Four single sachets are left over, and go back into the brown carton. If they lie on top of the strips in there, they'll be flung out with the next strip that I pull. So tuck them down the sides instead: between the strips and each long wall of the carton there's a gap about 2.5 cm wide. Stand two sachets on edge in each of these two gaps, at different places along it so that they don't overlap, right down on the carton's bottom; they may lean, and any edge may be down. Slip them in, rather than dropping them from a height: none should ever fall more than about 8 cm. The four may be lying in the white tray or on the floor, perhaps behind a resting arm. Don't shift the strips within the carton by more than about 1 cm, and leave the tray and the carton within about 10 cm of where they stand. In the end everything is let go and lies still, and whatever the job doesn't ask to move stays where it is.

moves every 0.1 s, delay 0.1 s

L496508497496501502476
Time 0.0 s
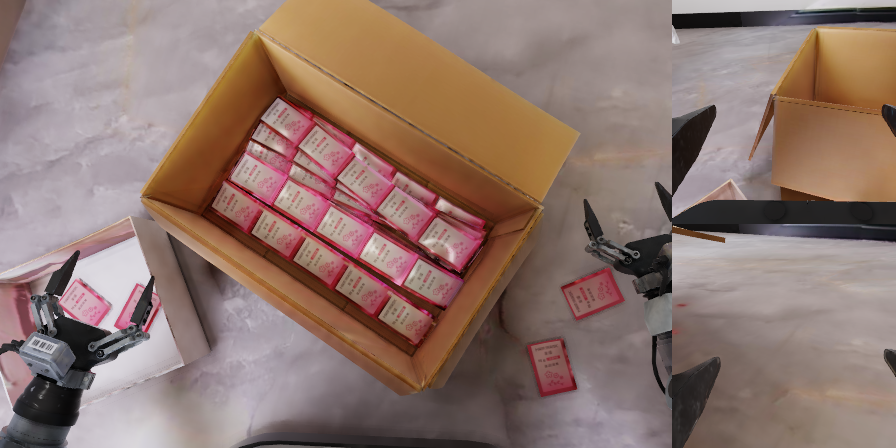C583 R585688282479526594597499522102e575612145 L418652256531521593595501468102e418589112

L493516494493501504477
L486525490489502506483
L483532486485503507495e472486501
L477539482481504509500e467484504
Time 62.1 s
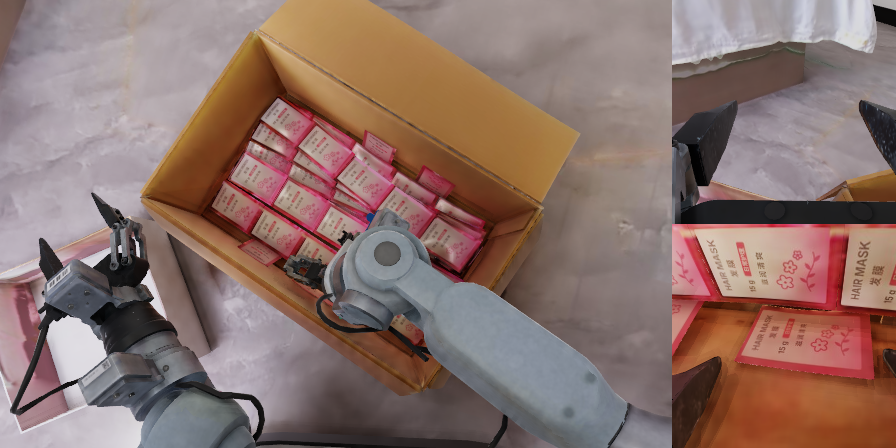C583 R472706242462592488580526446101e570615197 L409637268438525574576498565078e414604133

hold
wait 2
R501490501
R502480502
R498473510500504499500
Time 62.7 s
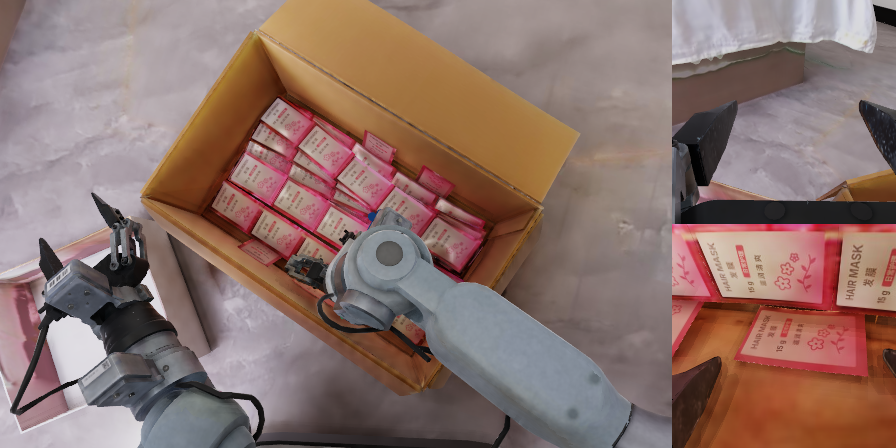C583 R473702243463592488581525446101e570615198 L409637268438525574576498565078e414604133

R495471516501507498500
R485471526501512498500e491496518
R479474534500516497500e483495526
R480474533498515498500
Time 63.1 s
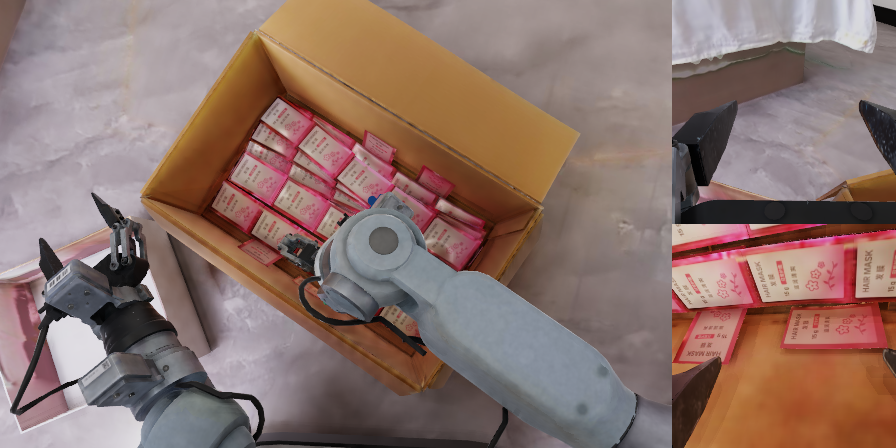C583 R471693251465594494573522435101e569614201 L409637268438525574576498565078e414604133

R484475527496514499500
R491470522494513502500
R493464518493512506500e508489521
R501460517495509510500e524487517
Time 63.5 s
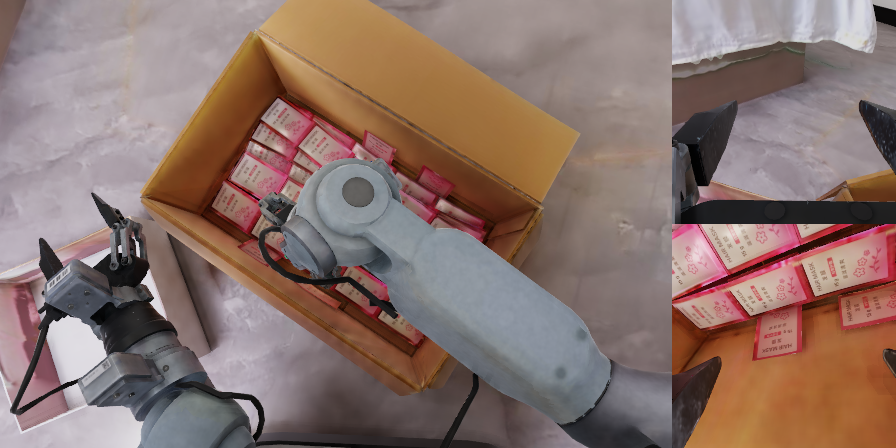C583 R465681260463593494558518420101e564613208 L409637268438525574576498565078e414604133

R509458518498505512500
R514458517500502517500
R518458518502500521500e536496483
R526464513504497520500e536497477
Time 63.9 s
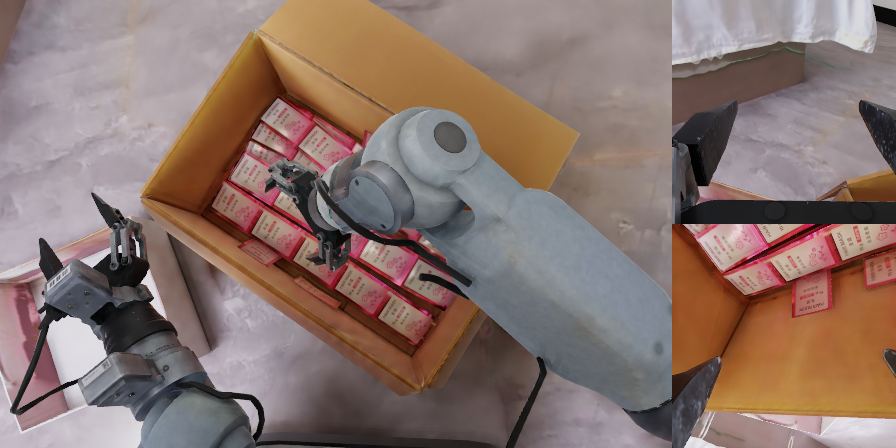C583 R468664267444582493549527417101e575609209 L409637268438525574576498565078e414604133

R528468509506495520500
R527472500506493519500
R529477494506491516500
R527480486507489513500e514501476
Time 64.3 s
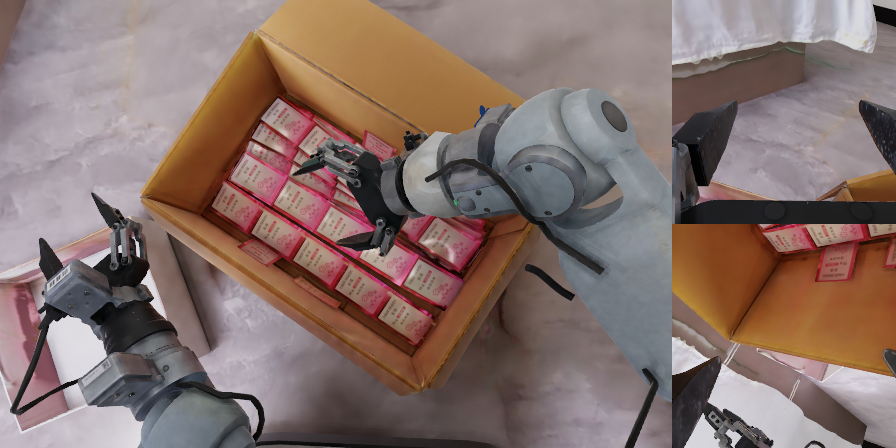C583 R479650269423564493546547425101e587608200 L409637268438525574576498565078e414604133

R526483481507488511500e482519464
R520487477506490506500
R513489480506493502500
R507493479508493495500
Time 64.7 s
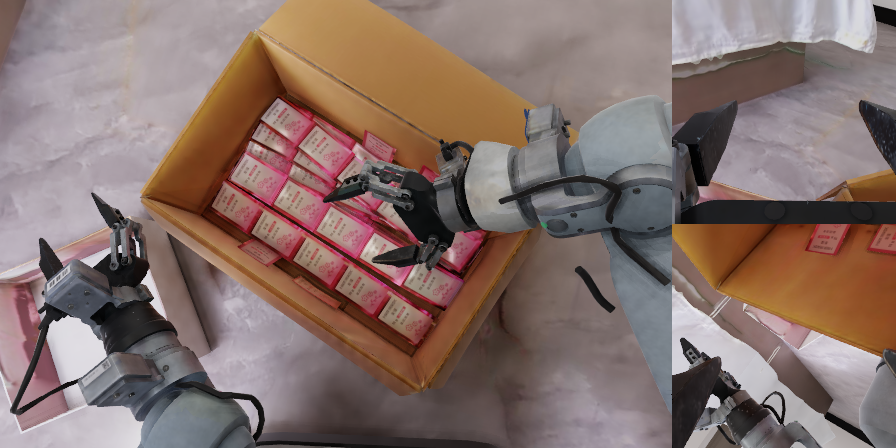C583 R490644260419557485554560440101e586612189 L409637268438525574576498565078e414604133

R501496479508495491500e521491497
R496499479508496487500e527486505
R495503480508496484500
R490500484506497488500
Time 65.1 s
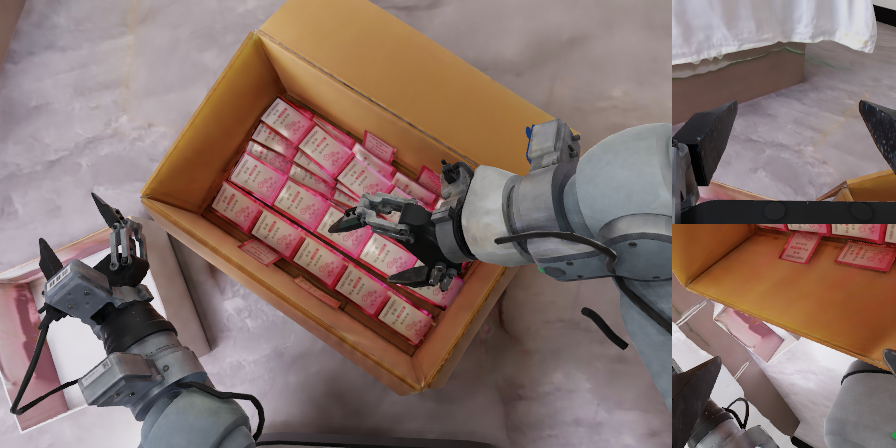C583 R491645254430571488565555448101e590610188 L409637268438525574576498565078e414604133

R491500488504499491500e511491515
R494500493502499495500e513490513
R499500496
R499501498
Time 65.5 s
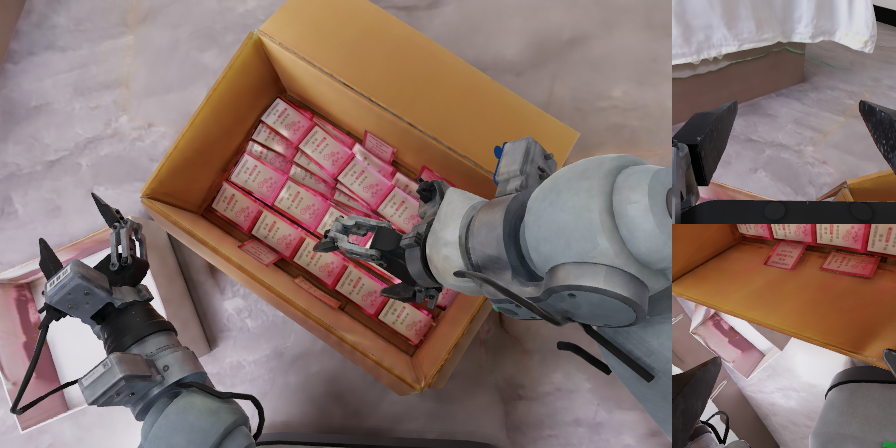C583 R488645251439578491572550452101e592608192 L409637268438525574576498565078e414604133

R499501498
R499501498
R499501498
R499501498
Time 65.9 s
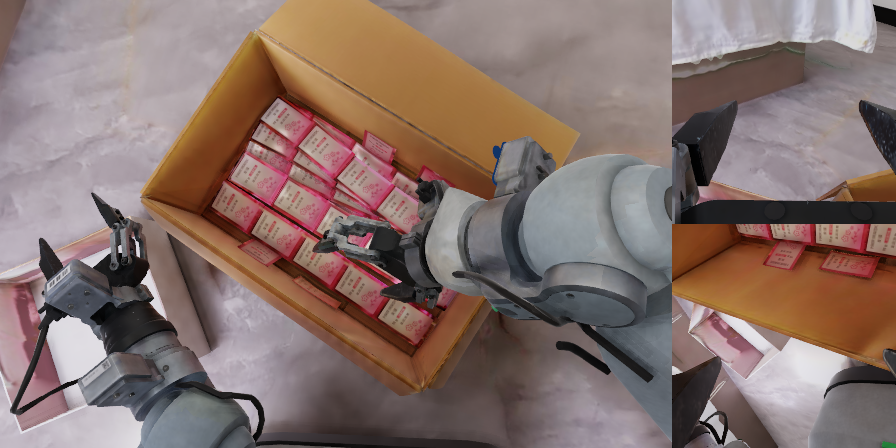C583 R488645250439579491572550452101e592608192 L409637268438525574576498565078e414604133

hold
hold
hold
hold
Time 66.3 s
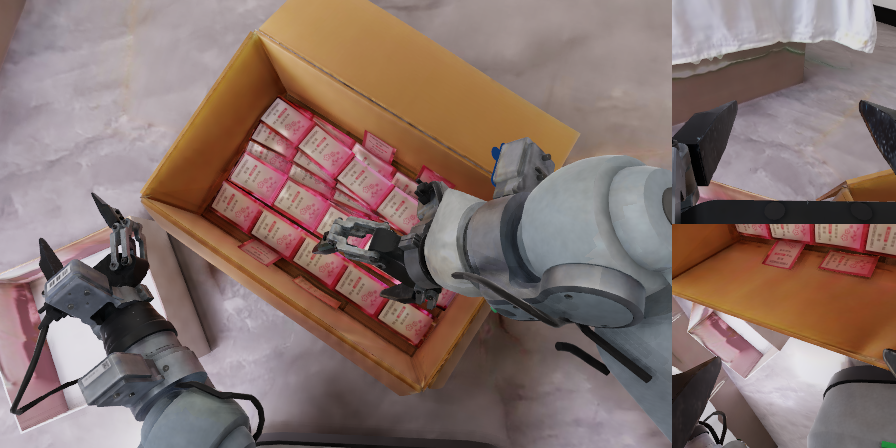C583 R488645250439579490572550452101e592608192 L409637268438525574576498565078e414604133

hold
hold
hold
hold
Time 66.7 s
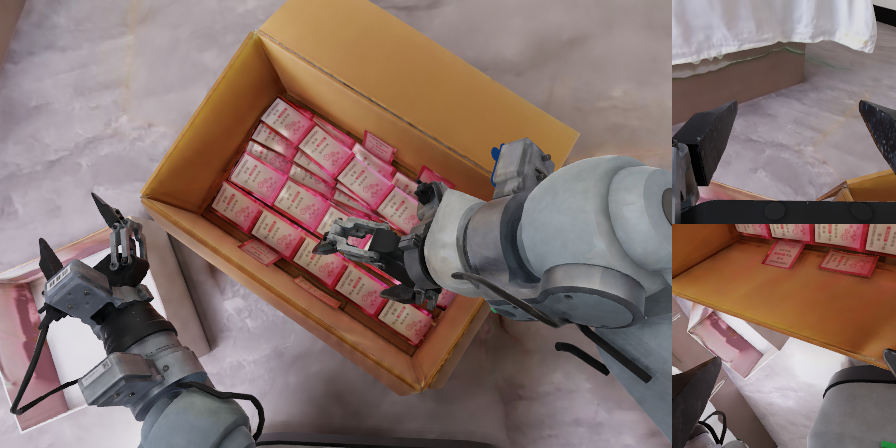C583 R488645250439579490572550452101e592608192 L409637268438525574576498565078e414604133

done
